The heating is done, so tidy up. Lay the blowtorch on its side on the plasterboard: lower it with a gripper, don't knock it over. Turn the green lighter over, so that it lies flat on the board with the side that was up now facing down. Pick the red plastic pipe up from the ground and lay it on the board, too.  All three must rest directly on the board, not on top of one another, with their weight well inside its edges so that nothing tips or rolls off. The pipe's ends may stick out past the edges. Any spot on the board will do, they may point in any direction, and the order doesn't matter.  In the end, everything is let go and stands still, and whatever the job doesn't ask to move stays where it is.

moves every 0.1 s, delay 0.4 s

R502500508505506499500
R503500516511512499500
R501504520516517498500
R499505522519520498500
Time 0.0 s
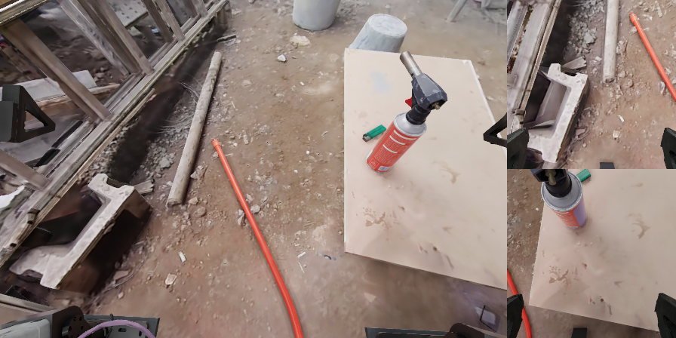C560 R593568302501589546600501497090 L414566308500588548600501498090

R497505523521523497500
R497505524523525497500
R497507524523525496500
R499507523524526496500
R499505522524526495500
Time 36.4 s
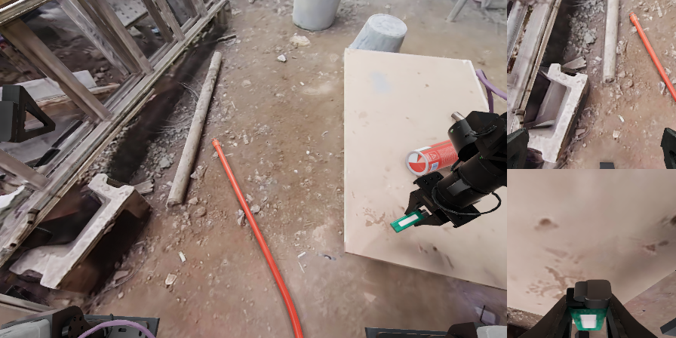C560 R584627292480597487540496408022 L414566308500588548600501498090

R495511508502500508490
R496510508503501506490
R496509506503501505490
R496508505503501505490
R496508504502501505490
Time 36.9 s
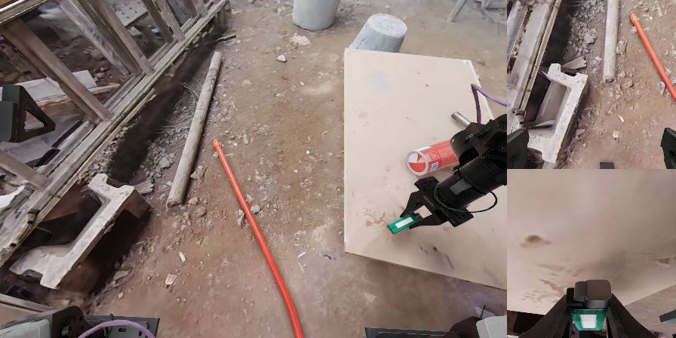C560 R584632293464591480540496408022 L414566308500588548600501498090

R496508504502501504490
R496508503502501504490
R495505503502501504490
R496502504502501504490
R496502504502501504490
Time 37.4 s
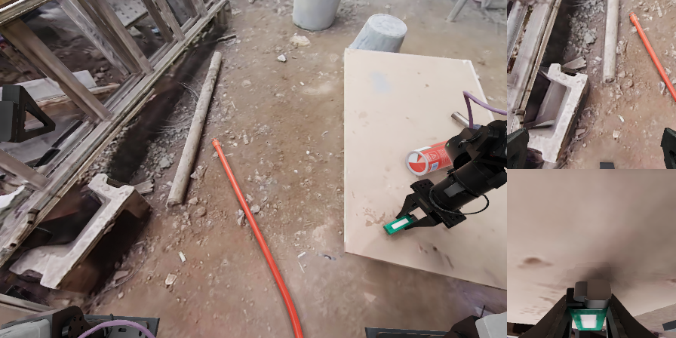C560 R584636293463591480540496409022 L414566308500588548600501498090

R496502504502501504490
R496502504502501504490
R496502504502501504490
R496501504502501504490
R496501504502501503490
R497501504
R497501503
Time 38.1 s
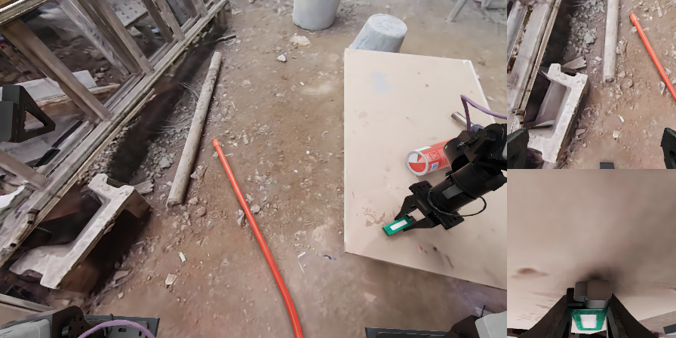C560 R584637293462591480540497408022 L414566308500588548600501498090

R497501503
R499501502501500500523
R500500500500500500523
R500499500500500500520
R499499505
R498491503501499500500
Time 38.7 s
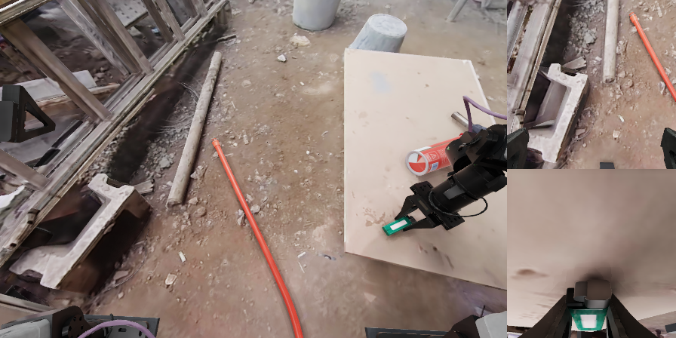C560 R584637293461590481539497408023 L414566308500588548600501498090

R497483500499499501500
R494473501500497499500
R491464502500494496500
R481465506503488493500
R473468508505483490500
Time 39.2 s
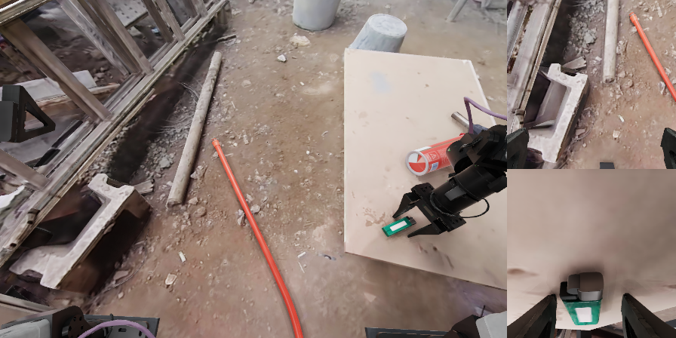C560 R584637292460589479539496408044 L414566308500588548600501498090

R468476506506480488500
R467481506506479487500
R468483507507480487500
R469483511509480487500
R469482513511480488505
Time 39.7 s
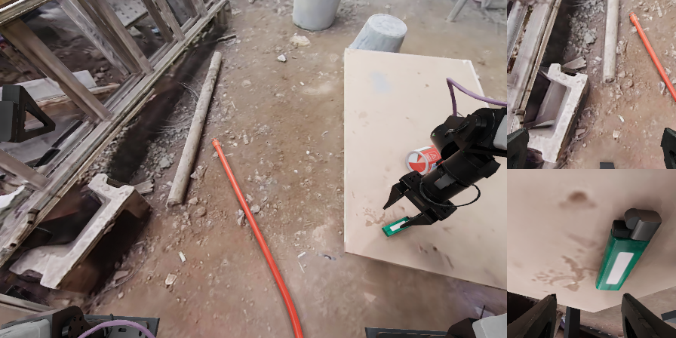C560 R575630295466591478553499415044 L414566308500588548600501498090

R469482516513479489505
R468485518514479490500
R468488519514479491500
R481490516511486493500
R481496516511485493500
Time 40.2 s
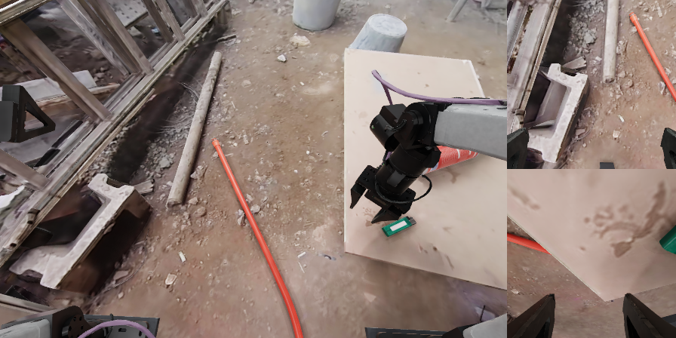C560 R557628296483596476577498437047 L414566308500588548600501498090

R477499516512483493500
R482498516511486494500
R475500517512484496500
R474503520513484496500
R480501519512487496500
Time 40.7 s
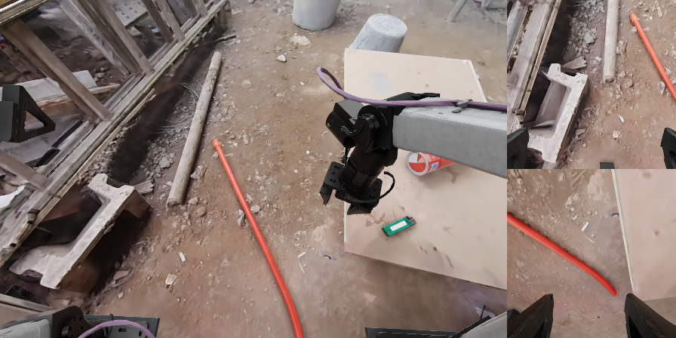C560 R544627299493599485590500457048 L414566308500588548600501498090

R475505518512485497500
R473507520513484497500
R480504520512488498500
R477509519513487498505
R475511520513487499505
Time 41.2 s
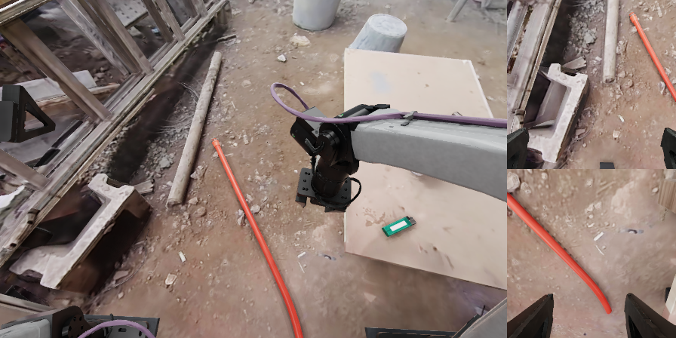C560 R533632301497600492597501477048 L414566308500588548600501498090

R472519520514485499500
R469525517513484499500
R471525519514485500500
R474526519513486500500
R477528518513488500500
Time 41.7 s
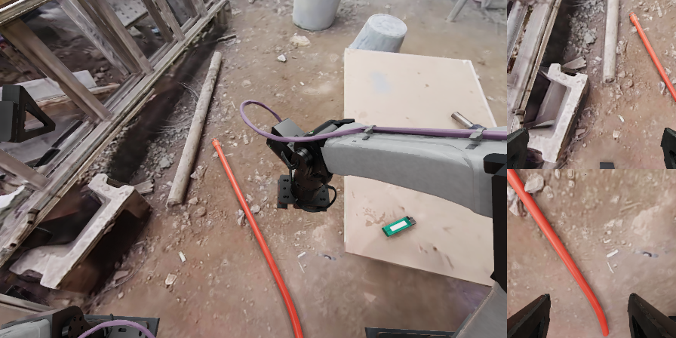C560 R523639303498600501600502495053 L414566308500588548600501498090

R478531516512488500500
R479532515511489500500
R479531514510489500500
R480531514510489500500
R479528515511489500500
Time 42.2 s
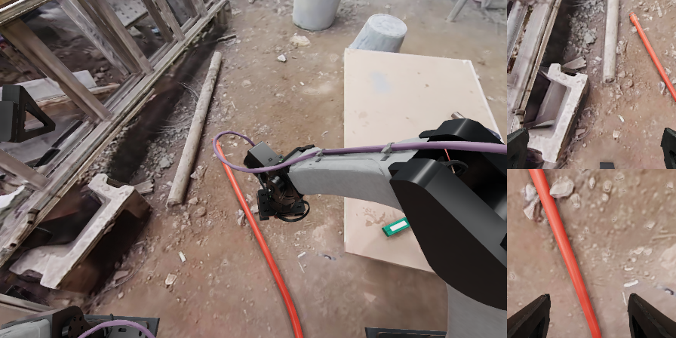C560 R512653305495600508599503515053 L414566308500588548600501498090

R482515517510492501500
R481510519510493501500
R480507521510494502500
R481509519510494502500
R485508514508495501500
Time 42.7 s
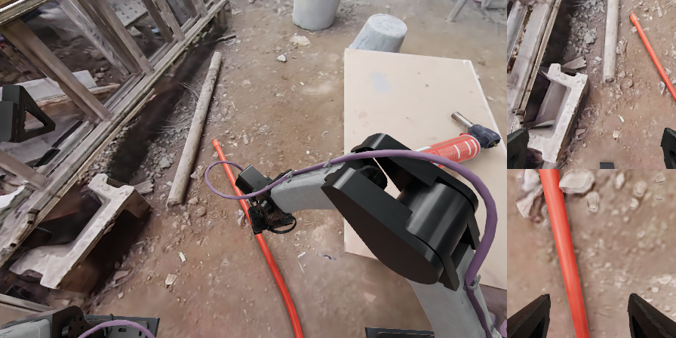C560 R508670304495599510596502529053 L414566308500588548600501498090

R488506513508496500500
R488502514507497500500
R488500515507498500500
R490500514507498500500
R491500513507498500500
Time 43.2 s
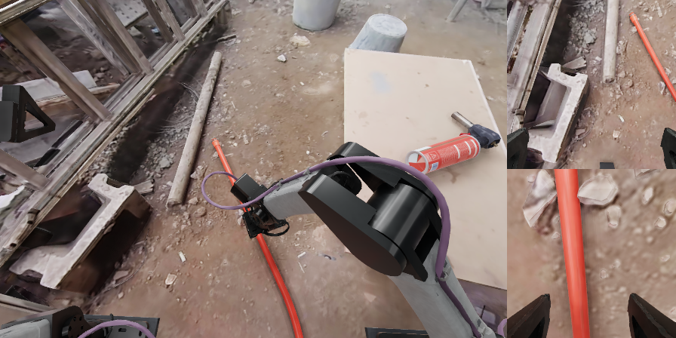C560 R503678305492599514593502536053 L414566308500588548600501498090

R492501512506498500500
R492500512506498500500
R492497512506499500500
R492494512506500500500
R492493512506500500500
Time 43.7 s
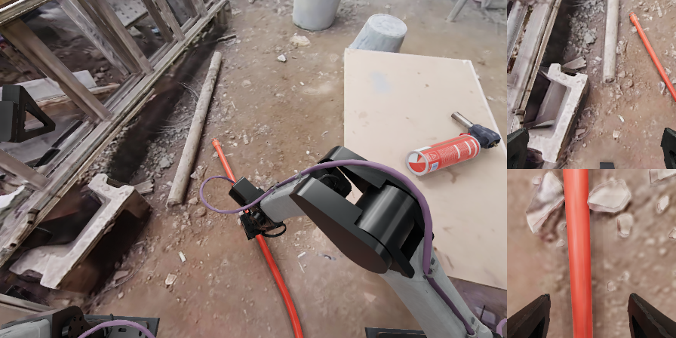C560 R502681306491598515592502540053 L414566308500588548600501498090

R493493512506500499500
R494493512506500499500
R495493512505500499500
R497494509504500499500
R499496506
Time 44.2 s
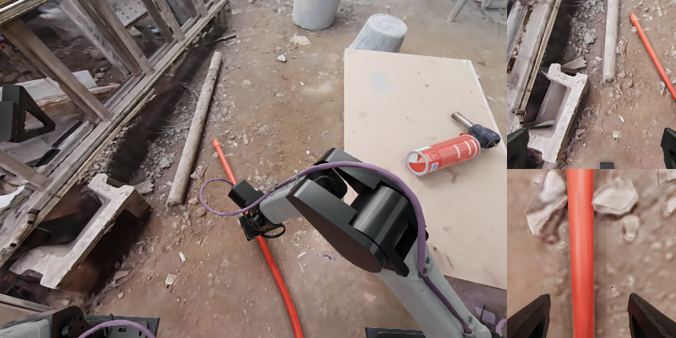C560 R501682306490598515591503541053 L414566308500588548600501498090

R501498502
hold
hold
hold
hold
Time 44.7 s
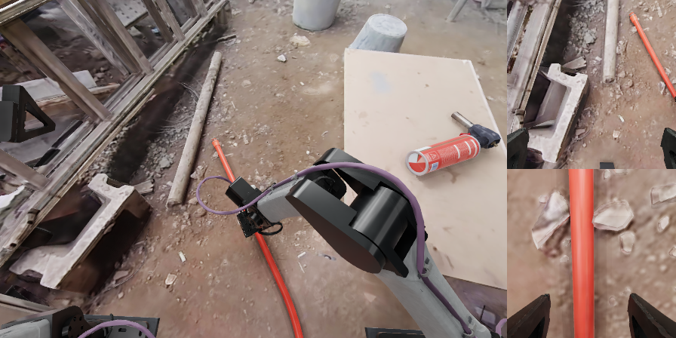C560 R500681308491598520591500541053 L414566308500588548600501498090

R497509498
R496517497
R496522496
R499519496
R499516499
R497512504
R496512505501502502500
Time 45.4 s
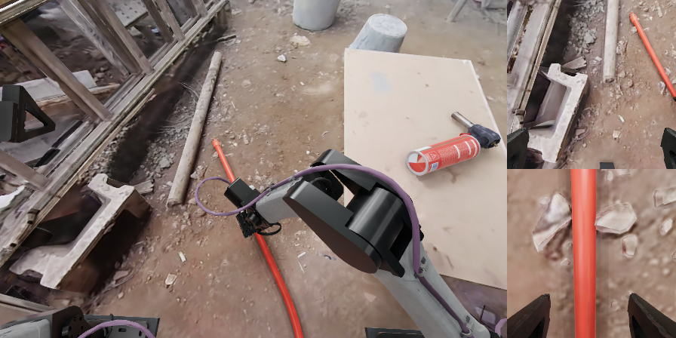C560 R499683308491598520591499542053 L414566308500588548600501498090

R497513503
R499513502
R499513502
R499512502
R499510502
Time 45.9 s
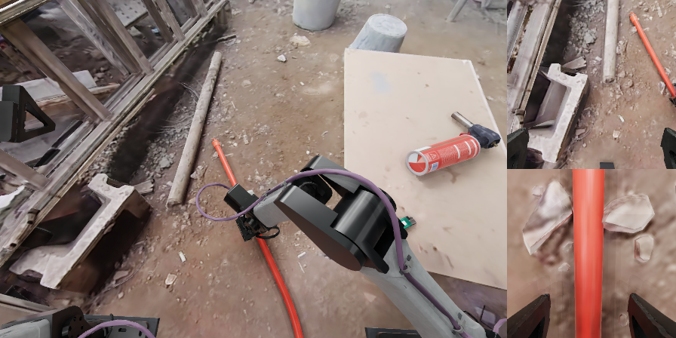C560 R498689308492598519590499543053 L414566308500588548600501498090

R499507502
R500505501
R500504501
R501505500
R501505500
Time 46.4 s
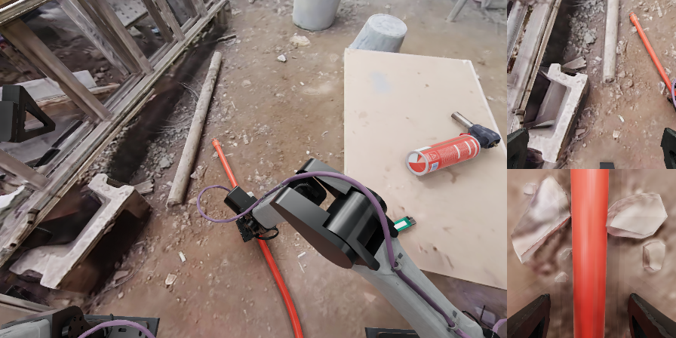C560 R498692308492598519590499543053 L414566308500588548600501498090

R501504500
R502504500
R502504499
R502504499
R503504499
R502501499
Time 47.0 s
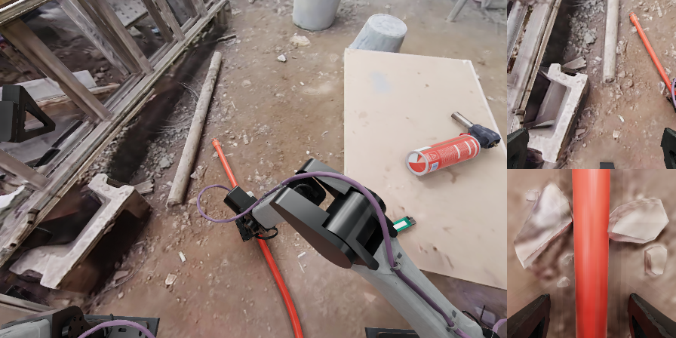C560 R497692308491598520591500542053 L414566308500588548600501498090

R501499499
R501499498500499499460
R501499498500499499460
R502499498500499499466
R502499497499499499481
R502499497499499499481
R502499497499499499481
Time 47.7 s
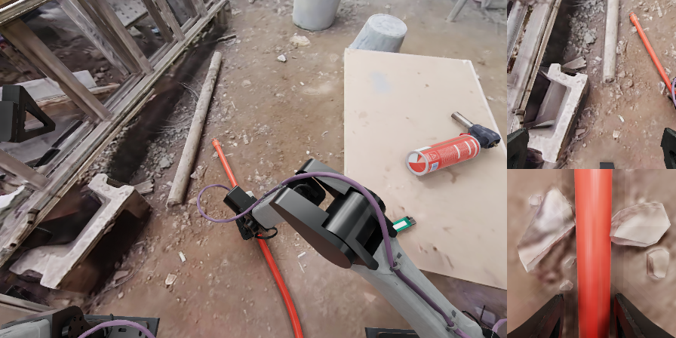C560 R497692309490597521591500541027 L414566308500588548600501498090

R493493496497500497490
R485488494495501495490
R471481498496501496490
R464478499497501497490
R466478500497501497490
R463470504499501498490
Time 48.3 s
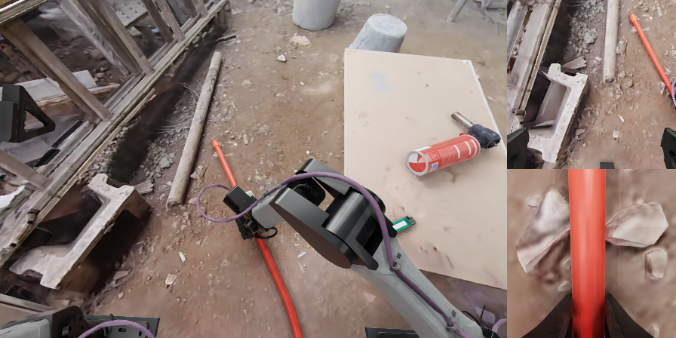C560 R496692309491598521591499541020 L414566308500588548600501498090

R460462508
R462445509503499501490
R464431509505497504490
R471419508508495506490
R472425510508495508490
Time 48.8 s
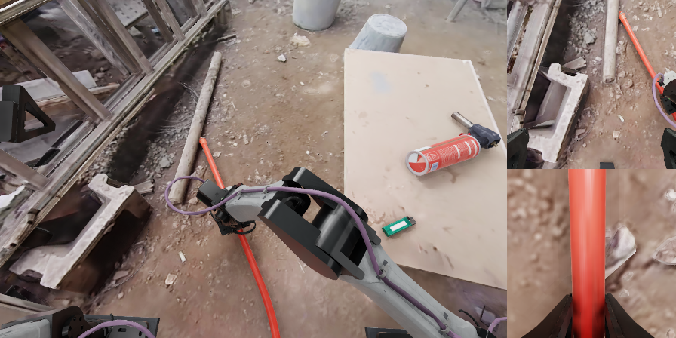C560 R483685310496598517592497539020 L414566308500588548600501498090

R472434513509495509490
R478431513508497508490
R487427510507498506490
R492414509507499505490
R490422510507499506490
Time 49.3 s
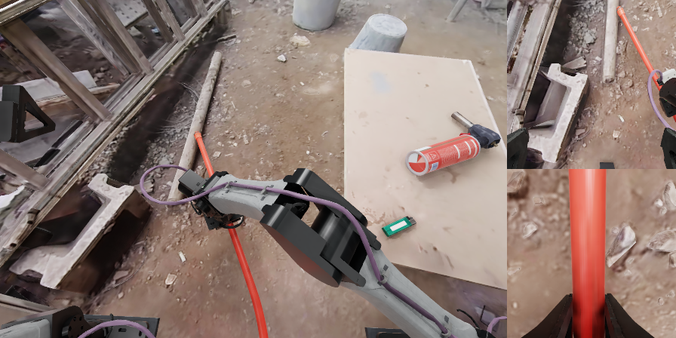C560 R477671309498599517592495539020 L414566308500588548600501498090

R491417511508500506490
R494417510507500505490
R505413512507502504490
R505427511507502505490
R511424514507504506490
